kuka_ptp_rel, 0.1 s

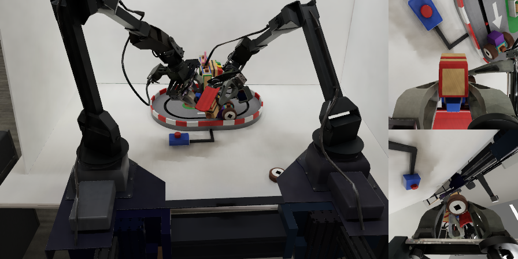R joints 21 41 -2 47 102 74, 274 -16 163, -81 47 -36, -59 -61 53, 51. L joints -35 -7 43 -29 34 -72, 255 39 178, 15 -44 -88, 81 -46 37, 31. Camera -723 124 713, 84 -6 -55, -7 -100 0

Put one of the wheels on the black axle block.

R: PTP_REL {A1 -0.39, A2 -0.15, A3 0.05, A4 0.05, A5 -0.12, A6 -0.11}
R: GRIP(10.7)
L: PTP_REL {A1 -0.06, A2 0.06, A3 0.09, A4 -0.03, A5 0.22, A6 0.23}
L: GRIP(0.0)
